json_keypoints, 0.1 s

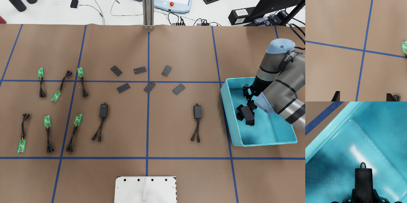R 449 -526 48, -41 -10 -90, -62 -70 36, 35. L 507 794 257, 5 4 -100, 13 -99 -3, 87. Camera 193 -21 796, 34 -1 -94, -1 -100 1
{"right": {"points": [498.7, -513.2, 156.7, 466.1, -506.2, 38.2, 431.9, -544.9, 58.2]}, "left": {"points": [500.9, 789.0, 376.8, 514.2, 740.9, 255.3, 500.7, 847.2, 259.0]}}

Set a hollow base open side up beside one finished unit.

{"right": {"points": [499.0, -513.7, 161.5, 455.4, -518.9, 49.4, 443.1, -532.9, 56.6]}}
